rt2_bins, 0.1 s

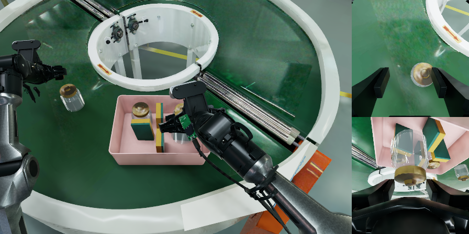R 406 -30 223, 68 22 -70, -30 95 0, 57. L 608 414 163, 64 8 -77, 12 -99 0, 70. Camera 16 5 756, 58 -2 -81, -1 -100 2

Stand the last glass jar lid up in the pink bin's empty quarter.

0 128 128 128 128 128 128 64 128 128 128 128 128 128 0
